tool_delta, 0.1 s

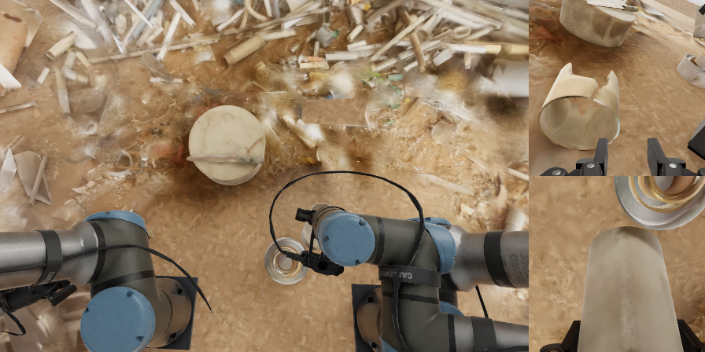R 130 709 143, 6 96 28, -96 -2 28, 75. L -503 799 31, 80 41 43, 57 -34 -75, 36. Camera 906, -2 94 34, 100 2 0

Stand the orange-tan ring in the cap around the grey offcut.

R534523487506487518460 L500500500500500500499
